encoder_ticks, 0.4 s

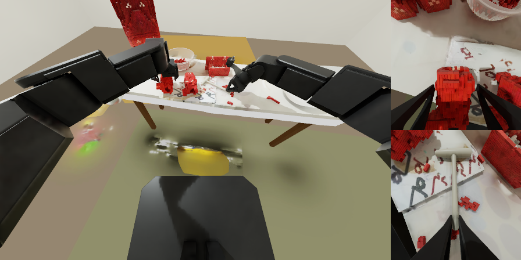R joints -64 36 74 -74 -68 18 52, 675 -146 24, 32 43 -85, 81 -59 1, 12. L joints 68 -23 -73 73 67 56 -73, 714 166 49, 34 5 -94, 15 -99 0, 77. Torso joints 260. Base. Camera 219 27 397, 50 -1 -87, 0 -100 1
1315,2460,2887,1211,1274,2258,2640,12,2825,1791,1215,2877,2805,2682,1222,77,260,0,0,2048

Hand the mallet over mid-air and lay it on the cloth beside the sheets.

1282,2466,2887,1189,1230,2280,2712,0,2876,1787,1212,2909,2806,2702,1163,78,260,0,0,2048
